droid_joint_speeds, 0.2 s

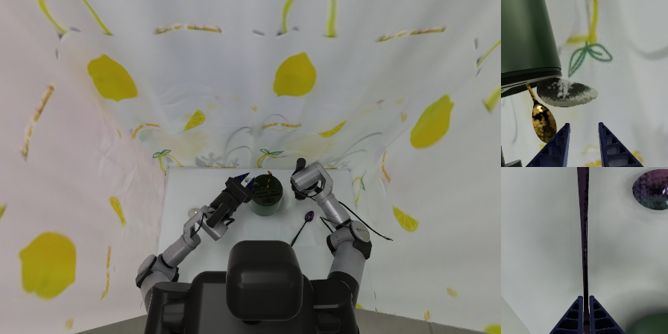R joints -54 -38 34 -74 -44 92 63, 467 -252 87, 8 -17 -98, -84 52 -16, 8. L joints -24 29 -30 -120 13 48 -95, 481 -2 252, 77 -50 -41, 62 74 26, 27. Camera 54 6 1299, 41 -1 -91, -1 -100 1

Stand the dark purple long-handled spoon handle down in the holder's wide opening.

[0.06, -0.12, -0.17, -0.29, -0.16, 0.07, 0.06, 1.00, 0.16, 0.02, 0.00, -0.05, -0.34, -0.15, 0.09, 0.73]
